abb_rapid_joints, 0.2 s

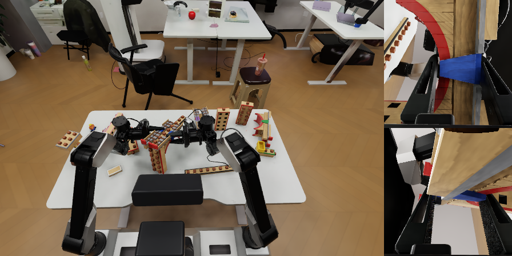R joints 26 132 -68 -58 70 86, 368 21 164, -7 100 -2, -2 -2 -100, 43. L joints -13 136 -66 -73 -76 -107, 411 58 152, 5 -100 -1, 26 0 97, 41. Camera -86 -54 804, 62 -4 -78, -4 -100 1
T_ROB_R: MoveAbsJ [26.2,131.8,-68.2,-58.0,70.0,86.4], vmax, fine, tool0;
T_ROB_R: g_MoveTo 42.7;
T_ROB_L: MoveAbsJ [-12.8,136.2,-65.9,-72.8,-75.8,-107.1], vmax, fine, tool0;
T_ROB_L: g_MoveTo 40.6;

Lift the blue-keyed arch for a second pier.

T_ROB_R: MoveAbsJ [26.2,131.7,-68.2,-58.0,70.0,86.4], vmax, fine, tool0;
T_ROB_R: g_MoveTo 0.0;
T_ROB_L: MoveAbsJ [-12.8,136.2,-65.9,-72.9,-75.7,-107.2], vmax, fine, tool0;
T_ROB_L: g_MoveTo 0.0;
